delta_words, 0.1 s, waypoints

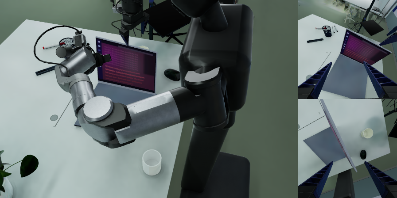R -66 737 989, -6 100 8, 63 -3 77, 103. L -235 751 847, 2 59 81, 97 -20 13, 103. Camera 1047, 0 76 65, 100 0 0

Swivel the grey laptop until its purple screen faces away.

R left 25 up 5 away 19 tipaway 1 cw 1 close 1 L right 46 down 6 near 1 tipnear 8 ccw 3 open 1
